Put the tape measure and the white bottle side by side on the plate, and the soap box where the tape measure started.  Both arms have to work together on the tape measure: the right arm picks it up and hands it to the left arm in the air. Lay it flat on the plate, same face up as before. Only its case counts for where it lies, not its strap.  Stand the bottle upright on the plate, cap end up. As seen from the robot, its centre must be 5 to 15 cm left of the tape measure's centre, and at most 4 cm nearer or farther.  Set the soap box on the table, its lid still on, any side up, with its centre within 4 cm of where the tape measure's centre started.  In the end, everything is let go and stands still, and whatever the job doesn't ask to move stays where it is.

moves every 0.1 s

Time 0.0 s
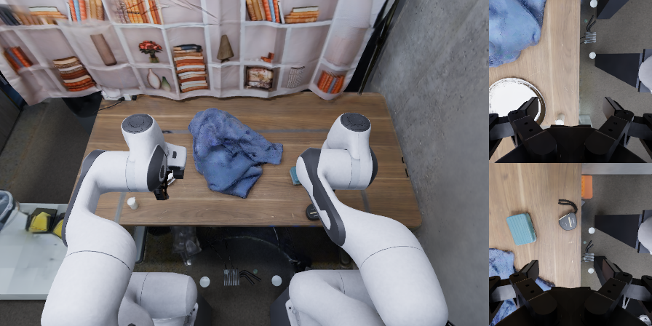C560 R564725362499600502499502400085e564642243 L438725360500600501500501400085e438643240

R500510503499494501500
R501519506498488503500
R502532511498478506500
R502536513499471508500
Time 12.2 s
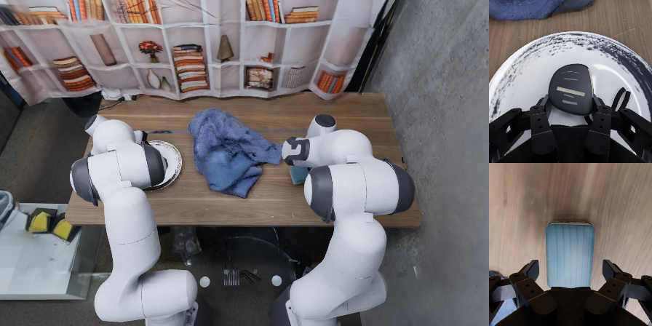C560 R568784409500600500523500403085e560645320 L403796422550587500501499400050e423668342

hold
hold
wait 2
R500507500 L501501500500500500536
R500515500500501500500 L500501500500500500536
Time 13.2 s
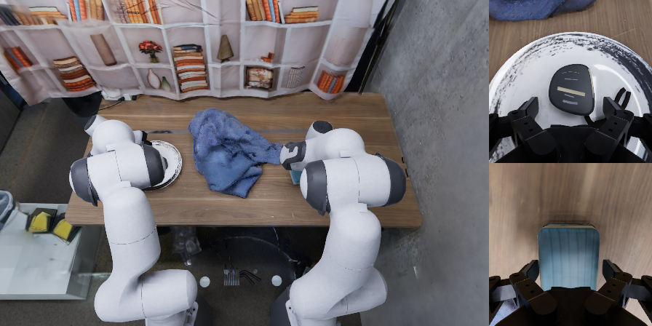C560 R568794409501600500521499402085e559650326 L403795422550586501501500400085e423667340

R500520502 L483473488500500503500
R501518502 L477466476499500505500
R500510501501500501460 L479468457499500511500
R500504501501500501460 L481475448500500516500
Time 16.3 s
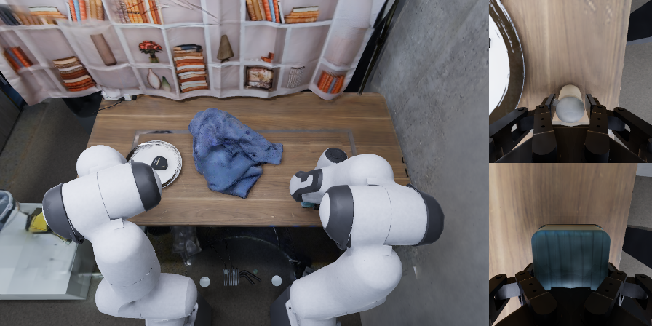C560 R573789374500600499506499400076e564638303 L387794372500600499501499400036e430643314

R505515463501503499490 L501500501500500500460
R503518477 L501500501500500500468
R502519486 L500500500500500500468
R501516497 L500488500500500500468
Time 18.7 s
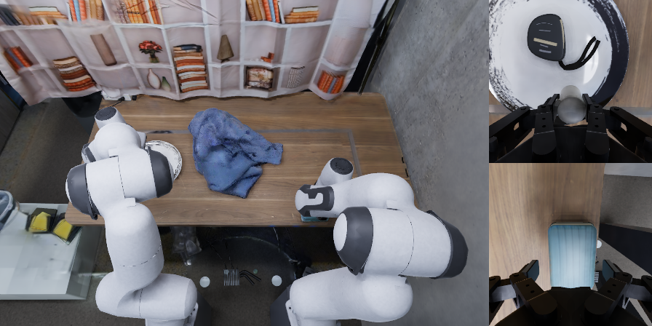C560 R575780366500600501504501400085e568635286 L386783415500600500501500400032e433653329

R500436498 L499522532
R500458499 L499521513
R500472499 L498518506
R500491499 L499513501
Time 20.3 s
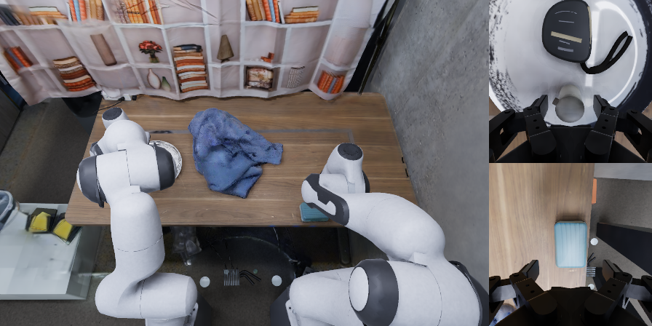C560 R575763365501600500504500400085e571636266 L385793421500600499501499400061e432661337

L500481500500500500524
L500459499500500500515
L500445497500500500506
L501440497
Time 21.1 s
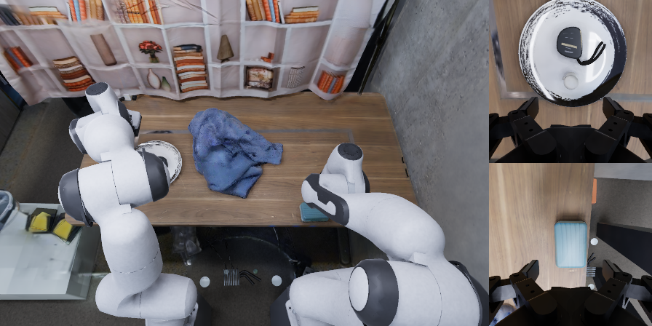C560 R575763365501600500504500400085e571636266 L385762421501600500501500400085e432649323

L500497499
hold
hold
hold
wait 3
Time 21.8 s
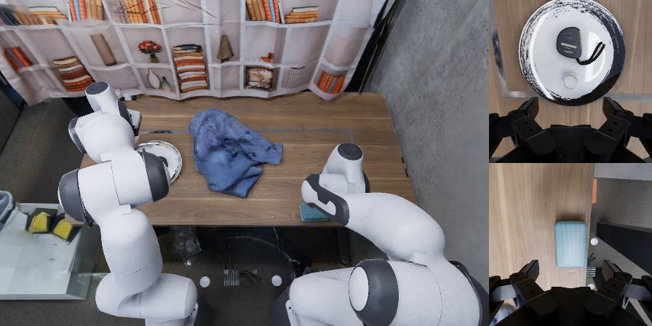C560 R575763365501600500504500400085e571636266 L385761421500600500501500400085e432648323

hold
hold
hold
hold
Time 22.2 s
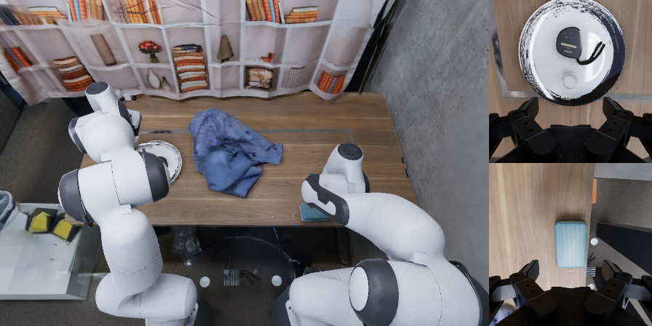C560 R575763365501600500504500400085e571636266 L385761421500600500501500400085e432648323

hold
hold
hold
hold
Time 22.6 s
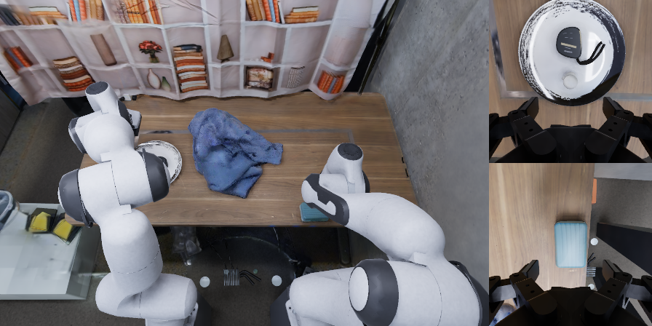C560 R575763365501600500504500400085e571636266 L385761421500600500501500400085e432648323

done
